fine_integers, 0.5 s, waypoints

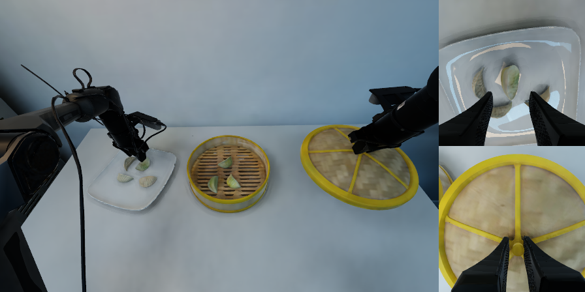R 333 -315 194, 31 4 -95, 10 -100 -1, 18. L 434 301 80, 7 0 -100, -47 -88 -3, 45. Camera 17 15 549, 69 3 -73, -1 -100 -4
33299,-31549,19402,-30758,-1452,-4875,1804,43371,30137,8016,-30318,7583,-1091,4458

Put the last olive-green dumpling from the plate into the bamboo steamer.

33300,-31550,19401,-30772,-1444,-4890,0,43027,30593,1134,-30697,6926,260,4486
